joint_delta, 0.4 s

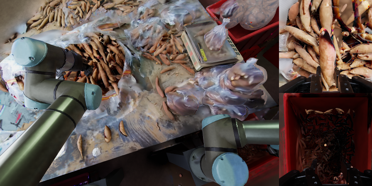R joints -21 -36 115 -170 -91 -24, -62 -817 539, 0 0 -100, 100 7 0, 50. L joints 64 -85 112 -148 -93 41, 597 134 1006, 44 -26 -86, 85 43 30, 27. Camera 161 -3 1536, 38 -10 -92, -28 -96 -1

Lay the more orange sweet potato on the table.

R500500500500500500501 L348399537705585155473
